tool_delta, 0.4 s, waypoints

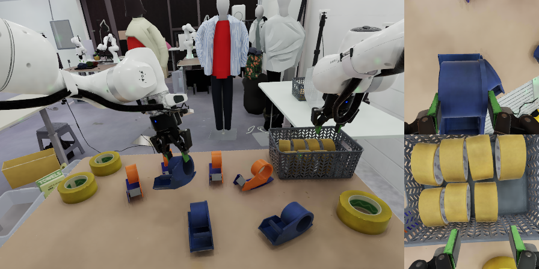R 423 372 714, 3 96 27, 100 -2 -5, 58. L -102 388 598, 24 95 -18, 88 -29 -37, 51. Camera 569, -3 45 89, 100 7 0

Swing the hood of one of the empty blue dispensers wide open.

R453408467504494447490 L462502496478473434460
